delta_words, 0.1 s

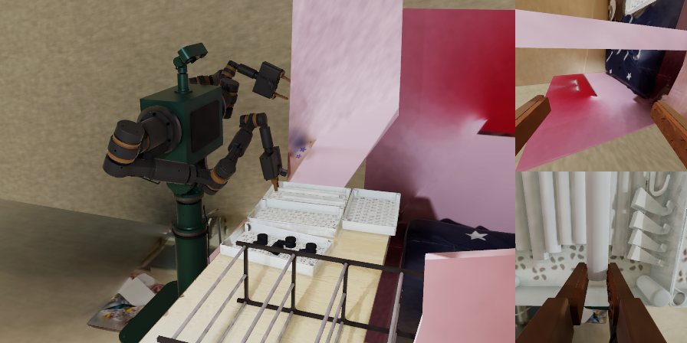R 75 758 1895, 20 98 -5, -27 0 -96, 13. L 135 441 2264, 89 35 -31, -32 94 14, 72. Camera 814, 0 34 94, 100 0 0

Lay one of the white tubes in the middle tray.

R left 3 up 28 near 18 cw 1 close 13 L tipaway 0 close 1
